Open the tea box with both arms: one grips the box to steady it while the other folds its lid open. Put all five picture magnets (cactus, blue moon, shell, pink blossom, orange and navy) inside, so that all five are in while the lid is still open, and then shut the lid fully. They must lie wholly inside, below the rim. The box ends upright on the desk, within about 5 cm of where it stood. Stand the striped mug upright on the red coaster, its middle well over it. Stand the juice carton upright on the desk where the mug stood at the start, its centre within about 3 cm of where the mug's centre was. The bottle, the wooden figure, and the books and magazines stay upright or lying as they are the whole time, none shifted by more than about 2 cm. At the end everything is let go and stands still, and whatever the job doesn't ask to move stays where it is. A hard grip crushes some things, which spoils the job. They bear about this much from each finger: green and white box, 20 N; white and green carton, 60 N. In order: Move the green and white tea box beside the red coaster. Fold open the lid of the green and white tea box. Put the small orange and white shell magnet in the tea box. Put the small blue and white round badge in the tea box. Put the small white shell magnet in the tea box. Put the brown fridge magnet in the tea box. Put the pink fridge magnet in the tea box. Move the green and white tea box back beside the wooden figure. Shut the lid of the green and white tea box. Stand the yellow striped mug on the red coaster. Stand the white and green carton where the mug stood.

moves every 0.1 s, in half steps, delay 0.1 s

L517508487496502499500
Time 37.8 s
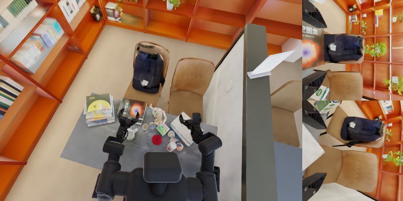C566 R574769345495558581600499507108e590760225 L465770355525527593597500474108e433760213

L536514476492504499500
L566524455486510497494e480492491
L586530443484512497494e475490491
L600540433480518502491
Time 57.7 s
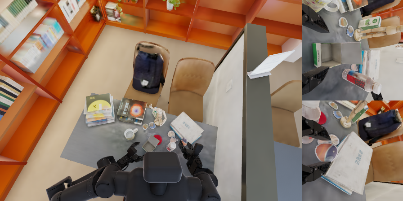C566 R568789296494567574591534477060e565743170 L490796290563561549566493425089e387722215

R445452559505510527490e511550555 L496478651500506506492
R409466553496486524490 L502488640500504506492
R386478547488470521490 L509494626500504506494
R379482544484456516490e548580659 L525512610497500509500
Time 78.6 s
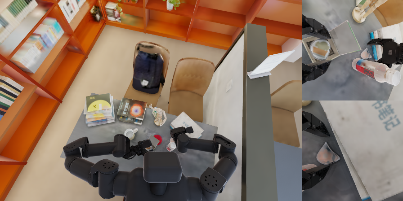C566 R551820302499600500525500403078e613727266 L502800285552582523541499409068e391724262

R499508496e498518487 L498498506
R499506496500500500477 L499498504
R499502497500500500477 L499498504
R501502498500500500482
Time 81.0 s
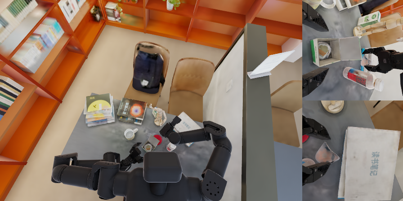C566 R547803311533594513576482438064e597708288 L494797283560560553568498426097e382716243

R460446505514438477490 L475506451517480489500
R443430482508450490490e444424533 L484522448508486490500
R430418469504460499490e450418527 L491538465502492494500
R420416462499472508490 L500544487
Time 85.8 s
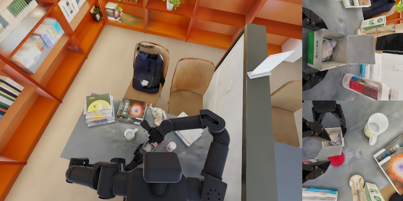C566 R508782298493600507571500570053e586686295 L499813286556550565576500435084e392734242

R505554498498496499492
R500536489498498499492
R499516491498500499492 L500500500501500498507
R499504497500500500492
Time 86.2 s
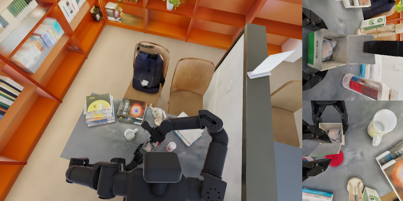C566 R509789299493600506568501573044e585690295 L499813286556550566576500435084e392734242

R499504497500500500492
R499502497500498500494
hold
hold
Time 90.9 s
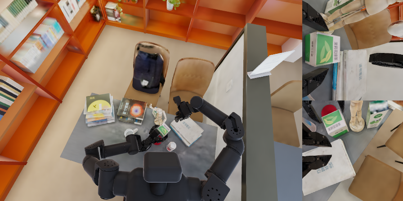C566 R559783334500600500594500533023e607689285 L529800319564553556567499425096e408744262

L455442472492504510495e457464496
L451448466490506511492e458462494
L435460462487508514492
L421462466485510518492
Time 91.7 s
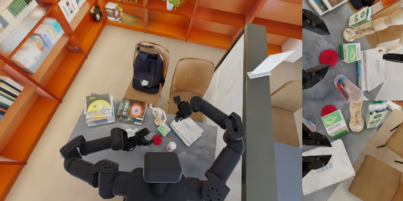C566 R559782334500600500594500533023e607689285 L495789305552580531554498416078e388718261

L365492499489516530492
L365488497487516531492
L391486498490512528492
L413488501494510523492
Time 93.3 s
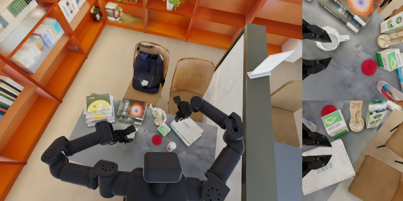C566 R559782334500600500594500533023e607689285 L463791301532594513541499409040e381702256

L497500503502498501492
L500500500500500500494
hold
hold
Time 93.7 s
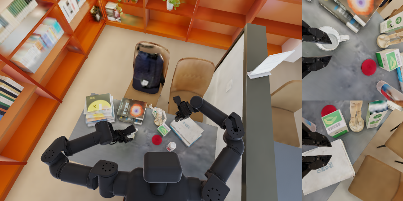C566 R559782334500600500594500533023e607689285 L463791302531594514541500409032e381702256

hold
hold
L499514502
L501528503500498500500
L502542494
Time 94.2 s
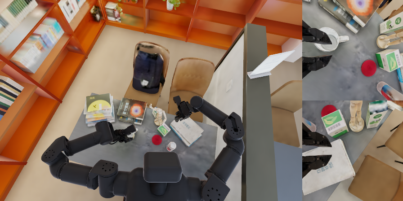C566 R559782334500600500594500533023e607689285 L463792303531594515541501409032e381703256

L502546494498496499500
L500540494
L498534493
L499518496497500501468
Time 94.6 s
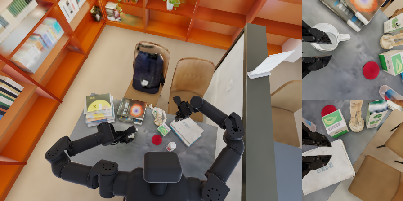C566 R559782334500600500594500533023e607689285 L463800303531594515543500410032e382706257

L500508494497500501468
L501502498500500500477
L501502498500500500494
L501502498500500500493
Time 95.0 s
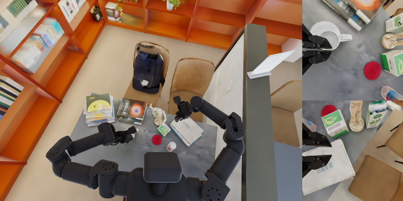C566 R559782334500600500594500533023e607689285 L463801302531594515543500410007e382707257

L499500497500500500493
L499500497
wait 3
L503484499
L504468499500502500493
L532464500503516499493
L553472499503528499493
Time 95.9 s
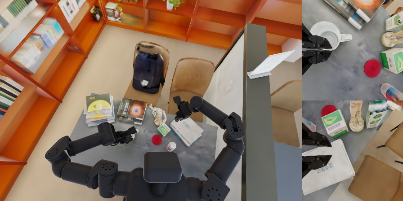C566 R559782334500600500594500533023e607689285 L464798301530594513541499409007e383707258

L599484484501550496493
L624492478501566498493
L643494465501572498493
L640494464503570499493
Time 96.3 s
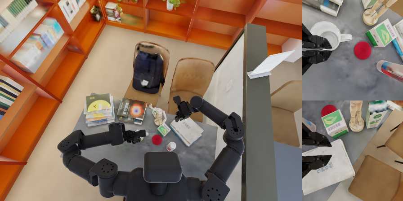C566 R559782334500600500594500533023e607689285 L483796297534594501505499400007e393715271

L631486478503556499493
L624480497503540499493
L591492513503522499493
L560508510502512501494
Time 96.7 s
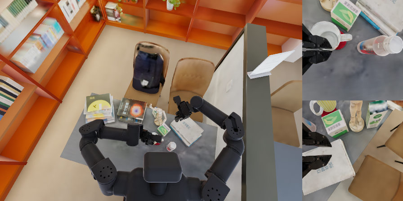C566 R559782334500600500594500533023e607689285 L508794292533594489470499405007e412719290

L525530507
L511536504
L499526504
L501508503
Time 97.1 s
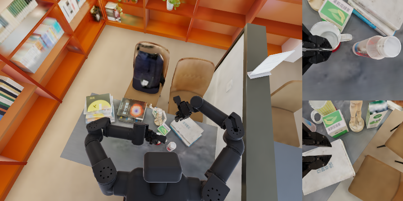C566 R559782334500600500594500533023e607689285 L514800293532594488467500406007e418721294

L503498503
L503498503
L503498503
L503498503
L503498503
L503498503
L503498503501500498521
L501500503501500498521
L499500504500500500519
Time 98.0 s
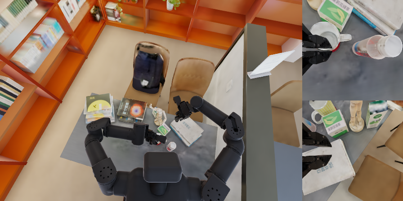C566 R559782334500600500594500533023e607689285 L514800293532594488466500406014e418721293

L497502501499500502508
hold
hold
hold
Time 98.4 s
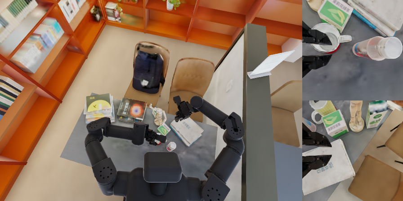C566 R559782334500600500594500533023e607689285 L514800293532594488466500406027e418720294

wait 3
L496482501
L493464502
L494452511501500496500
L494452517
L482456545501506490509
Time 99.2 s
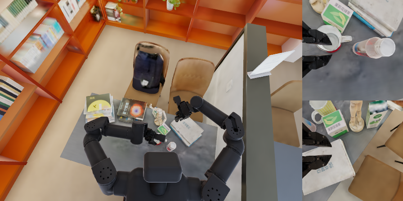C566 R559782334500600500594500533023e607689285 L512793294532594488467499406027e414716293

L476456570500510483509
L456470608501512479520
L453476623500514475515
L448484632496514475523
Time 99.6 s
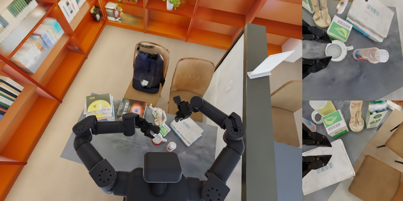C566 R559782334500600500594500533023e607689285 L508785308544588482457504410042e406709290

L452484632494514475516
L460482634491512478521
L467480632487512483514
L490474615483508494511e593526556
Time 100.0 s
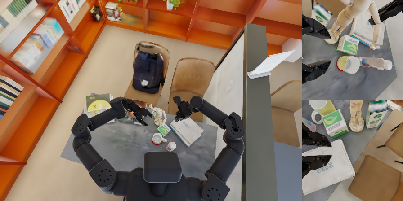C566 R559782334500600500594500533023e607689285 L499781332555578470447506416065e407709291

L504472599481502506506e609514559
L520482583492506516500
L520496583505510523500
L522516571518514521500
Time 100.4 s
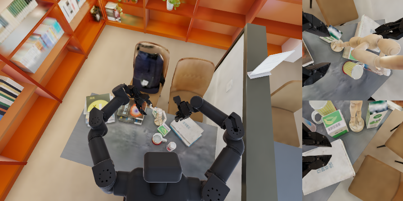C566 R559782334500600500594500533023e607689285 L500778353545580460441494420073e431711302

L519534562528516518500
L529536533521512512500
L546528514513506507500
L550522496505504504500
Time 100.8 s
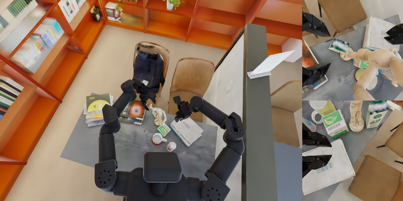C566 R559782334500600500594500533023e607689285 L506784361535589469434500424073e447710306

L551518488
L529512491
L510506495e496504499
hold
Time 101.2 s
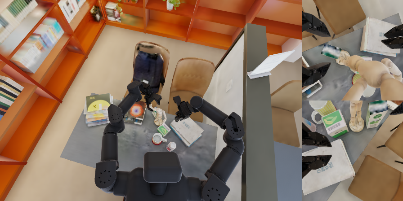C566 R559782334500600500594500533023e607689285 L512786360534589470434499425073e452711306

hold
hold
hold
L507520492
L512540485499502497500
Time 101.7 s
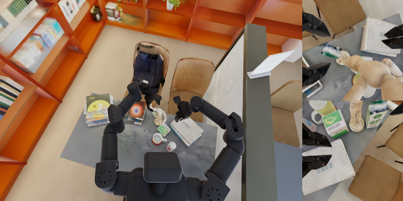C566 R559782334500600500594500533023e607689285 L513786359534589470434500425073e453711306

L518550479
L517548481497502497500
L510528489498502499460
L501512496498500499460
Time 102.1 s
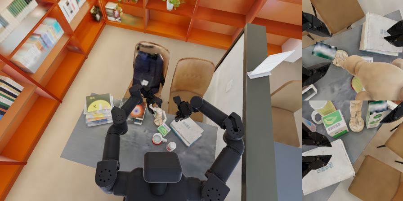C566 R559782334500600500594500533023e607689285 L516795356535588468432500426066e457715305

L497500501500500500462
L500500500500498500480
L502500501500500500491
L502500501500500500493
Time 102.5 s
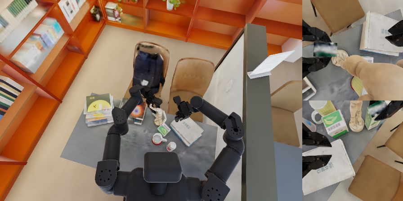C566 R559782334500600500594500533023e607689285 L516795356535588468432500426035e458716304

L502500501500500500493e496500501
L502500501500500500494
L500500500500500500504
Le491500501
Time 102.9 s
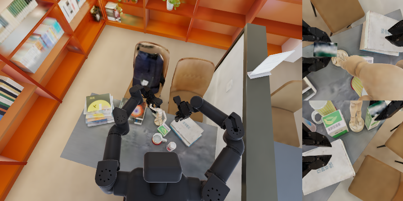C566 R559782334500600500594500533023e607689285 L516795356535588467432499426035e459716304

hold
hold
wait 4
L495484502500500500490
L487466506
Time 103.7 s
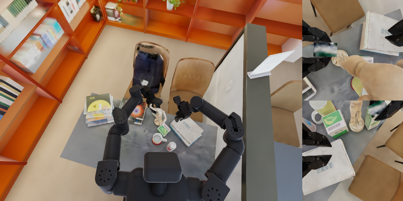C566 R559782334500600500594500533023e607689285 L515795356535588467432499426035e457715305

L466440513501502498490
L449426518501506498490
L432428519503508499490
L429434515503510499490
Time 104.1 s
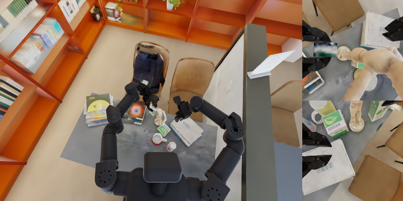C566 R559782334500600500594500533023e607689285 L507785357533588466430499428034e448711306

L426450489501514498490
L429462467501516498490
L427480430501518498490
L429492407501520498490
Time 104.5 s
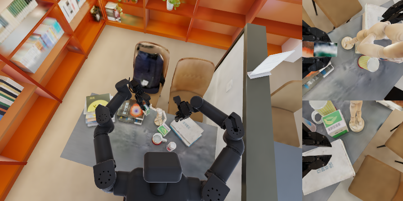C566 R559782334500600500594500533023e607689285 L490776351530588463423500437034e431708303

L429508395500520500490
L432518398500518500490
L430526397498514499490
L428532397498512499490
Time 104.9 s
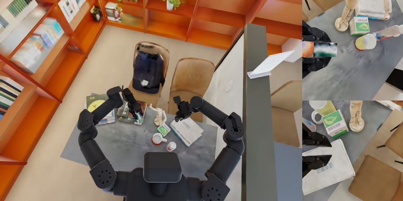C566 R559782334500600500594500533023e607689285 L476779332526588460416500447034e409707293

L428540397498512499490
L432544398500512500490
L449546423498508499490
L464544445498506499490
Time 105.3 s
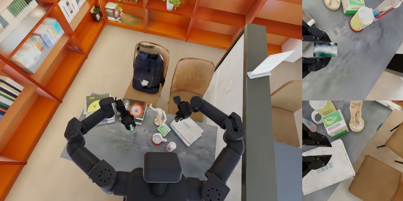C566 R559782334500600500594500533023e607689285 L464787315523588459412500452034e397707283

L484540473
L494540487
L501524496
L501508498
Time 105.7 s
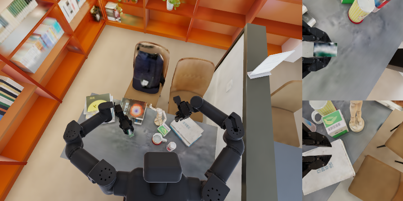C566 R559782334500600500594500533023e607689285 L460795310522588458411500454034e395709280

hold
hold
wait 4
L501500498498498499526
L501500498498498499526
